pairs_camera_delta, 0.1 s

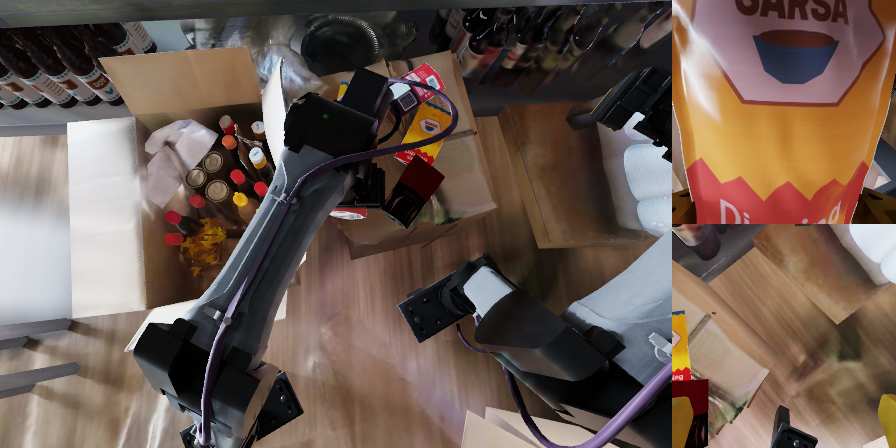R 385 -110 416, 27 -17 95, 81 57 -13, 93. L 20 -46 563, 11 17 98, 99 2 -11, 63. Camera 1026, -1 -23 -97

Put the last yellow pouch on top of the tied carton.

R: position x=+0 y=+0 z=+0 rotation rx=+0.0 ry=-0.1 rz=+0.0 | L: position x=+26 y=+6 z=+59 rotation rx=-1.7 ry=+6.5 rz=+17.9 grip=-5
